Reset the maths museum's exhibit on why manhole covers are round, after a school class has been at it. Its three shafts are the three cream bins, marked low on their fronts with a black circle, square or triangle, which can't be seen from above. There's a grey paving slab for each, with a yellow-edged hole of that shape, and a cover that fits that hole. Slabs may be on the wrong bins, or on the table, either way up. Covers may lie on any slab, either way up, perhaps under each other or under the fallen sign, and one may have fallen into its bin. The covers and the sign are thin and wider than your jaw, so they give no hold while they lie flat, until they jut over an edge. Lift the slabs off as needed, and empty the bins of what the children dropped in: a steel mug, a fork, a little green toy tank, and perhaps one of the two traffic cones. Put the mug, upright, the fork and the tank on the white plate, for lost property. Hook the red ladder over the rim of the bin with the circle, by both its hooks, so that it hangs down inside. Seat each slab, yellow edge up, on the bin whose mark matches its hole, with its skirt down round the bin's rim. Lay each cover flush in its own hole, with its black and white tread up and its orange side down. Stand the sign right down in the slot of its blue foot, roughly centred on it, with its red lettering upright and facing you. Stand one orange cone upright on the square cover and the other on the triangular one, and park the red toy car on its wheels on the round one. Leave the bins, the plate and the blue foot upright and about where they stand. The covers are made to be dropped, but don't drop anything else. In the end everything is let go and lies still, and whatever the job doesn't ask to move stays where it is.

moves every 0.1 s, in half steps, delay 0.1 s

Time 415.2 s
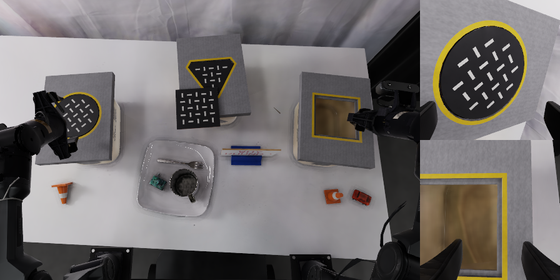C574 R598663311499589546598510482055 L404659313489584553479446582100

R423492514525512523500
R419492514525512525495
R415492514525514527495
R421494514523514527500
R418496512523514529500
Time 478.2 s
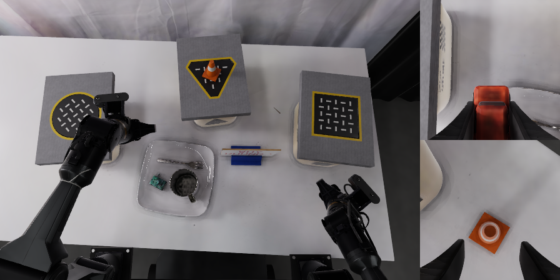C574 R591696264543585529555501416053 L442671311494594535599503511030

L419470522506472502490
L437476517506478504490
L437478517506478504490
L429482519506476504490
L417480524506472502490
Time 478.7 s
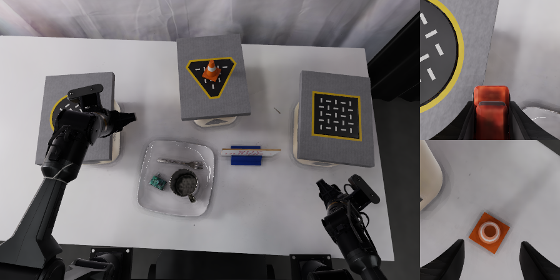C574 R591696264543585529555501416053 L428667315487592538596502528030

L435486519504478502490
L435488519506480504490
L429488521506478504490
L419488528510474504490
L435488523508478502490
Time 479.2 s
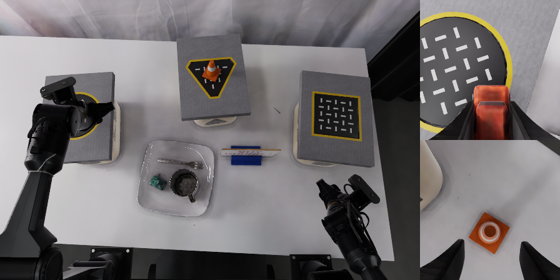C574 R591696264543585529555501416053 L413665319479590538590502544030

L445500521508482502490
L453510520508486502490
L455516520508488504490
L459516516506488504490
L470516509502492502490
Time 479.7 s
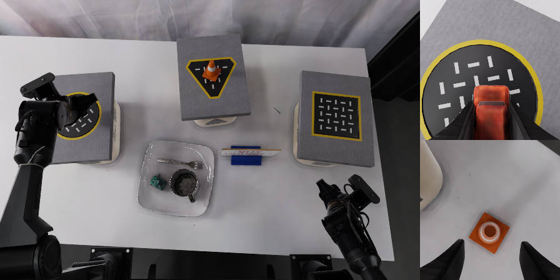C574 R591696264543585529555501416053 L403666323474587541584500554030

L482520503
L492522500
L496524500
L496524500
L496522500
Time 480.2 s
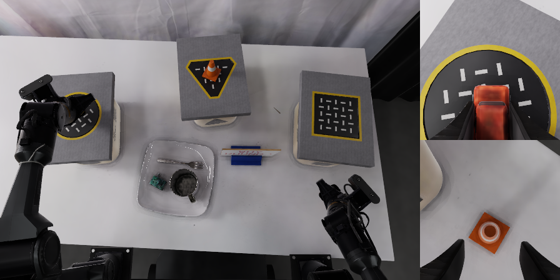C574 R591696264543585529555501416053 L401669323474587541583499555030

L496522498
L496518498
L496514498
L496508498
L496506498
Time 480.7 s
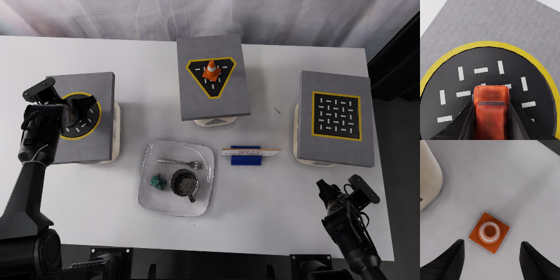C574 R591696264543585529555501416053 L401672323474587541583499555030

L496506498
L498506498
L498504498
hold
hold
hold
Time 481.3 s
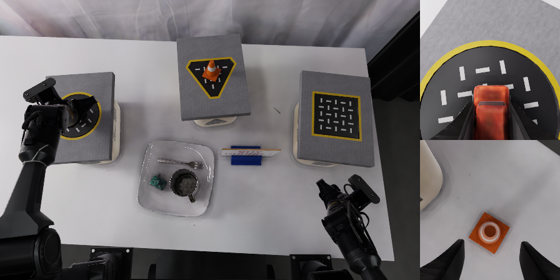C574 R591696264543585529555501416053 L401672323473587541583500555030

L500500500500498500520
L500500500500498500520
L500500500500500500517
hold
hold
hold
